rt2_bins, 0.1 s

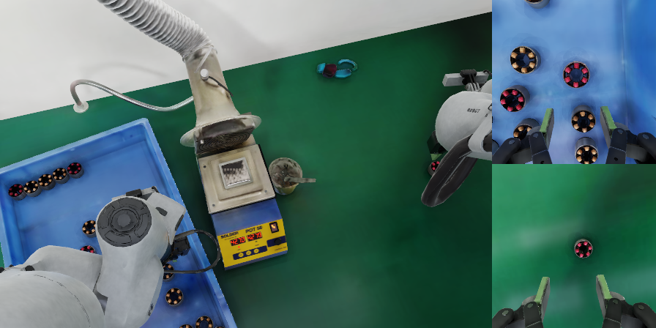R 531 -512 121, 15 -4 -99, -17 -99 1, 60. L 494 137 46, 17 2 -98, 7 -100 -1, 60. Camera 184 39 893, 49 -14 -86, -28 -96 0

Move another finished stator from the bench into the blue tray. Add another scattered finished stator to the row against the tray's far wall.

0 128 126 117 128 128 127 86 122 126 125 128 129 126 84
